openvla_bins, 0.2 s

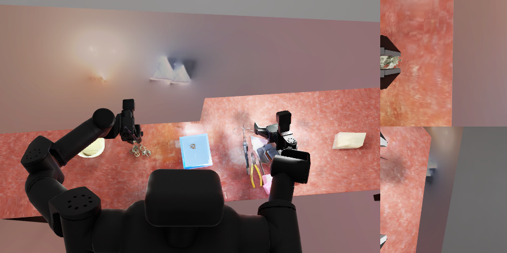R 324 -29 1213, -18 -55 81, 97 -22 7, 107. L -243 62 1274, -1 36 93, 100 -8 4, 18. Camera 1259, 1 -35 -94

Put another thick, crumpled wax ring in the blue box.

128 128 128 128 128 128 255 135 134 109 137 128 128 13
